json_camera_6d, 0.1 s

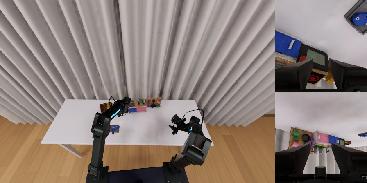R 281 273 922, -52 6 85, -71 51 -48, 42. L -150 200 1038, -23 39 89, -81 43 -39, 31. Camera 1016, 0 -68 -73
{"right": {"position": [0.281, 0.273, 0.922], "rotation": [0.465, 0.855, 0.228, -0.713, 0.515, -0.476], "gripper": 0.042}, "left": {"position": [-0.150, 0.200, 1.038], "rotation": [0.539, 0.814, -0.218, -0.811, 0.432, -0.394], "gripper": 0.031}}

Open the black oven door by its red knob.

{"right": {"position": [0.281, 0.273, 0.922], "rotation": [0.465, 0.855, 0.228, -0.713, 0.515, -0.476], "gripper": 0.043}, "left": {"position": [-0.139, 0.183, 1.048], "rotation": [0.524, 0.839, -0.148, -0.807, 0.434, -0.400], "gripper": 0.030}}
